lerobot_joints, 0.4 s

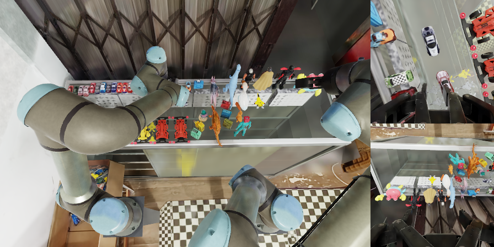R joints 45 -126 110 -96 -71 -41, 379 -368 436, 48 0 -88, -1 100 -1, 87. L joints 62 -65 105 -130 -90 -99, 575 150 52, 0 0 -100, -95 32 0, 33. Camera -13 55 1033, 40 -2 -92, -2 -100 1
{"right_j1.pos": 45.2, "right_j2.pos": -126.2, "right_j3.pos": 109.9, "right_j4.pos": -96.0, "right_j5.pos": -70.5, "right_j6.pos": -41.0, "right_grip.pos": 100, "left_j1.pos": 62.0, "left_j2.pos": -65.3, "left_j3.pos": 104.7, "left_j4.pos": -130.0, "left_j5.pos": -89.9, "left_j6.pos": -98.8, "left_grip.pos": 37}

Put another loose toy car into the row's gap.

{"right_j1.pos": 45.2, "right_j2.pos": -126.2, "right_j3.pos": 109.9, "right_j4.pos": -96.0, "right_j5.pos": -70.5, "right_j6.pos": -41.0, "right_grip.pos": 100, "left_j1.pos": 62.1, "left_j2.pos": -67.7, "left_j3.pos": 108.6, "left_j4.pos": -131.4, "left_j5.pos": -90.0, "left_j6.pos": -116.0, "left_grip.pos": 37}
